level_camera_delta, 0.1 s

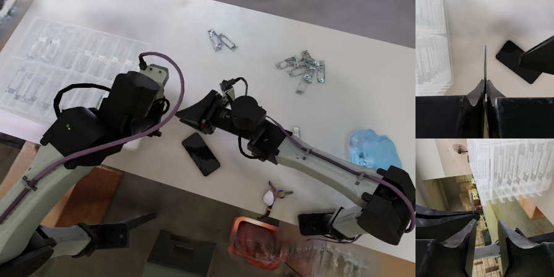R -68 538 207, -87 22 45, 19 98 -10, 29. L -135 520 192, 18 79 58, 95 1 -31, 2. Camera 788, 0 97 26, 100 0 0

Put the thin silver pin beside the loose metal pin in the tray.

R544526496469486498512 L438494514496499502498
